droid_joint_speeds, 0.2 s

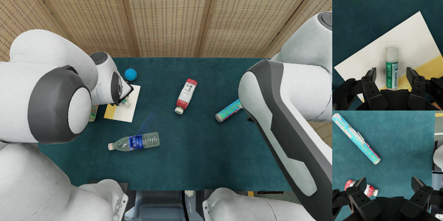R joints 0 -41 -1 -154 0 112 45, 327 -257 319, -1 2 -100, -100 4 1, 85. L joints -15 18 13 -145 -15 162 94, 456 251 33, 0 -1 -100, -79 61 -1, 58. Camera 83 -9 856, 37 4 -93, 7 -100 -1

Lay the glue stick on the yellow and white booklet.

[0.00, 0.00, 0.00, 0.00, 0.00, 0.00, 0.00, 0.00, -0.12, -0.40, 0.19, -0.07, 0.31, -0.29, -0.21, 0.00]
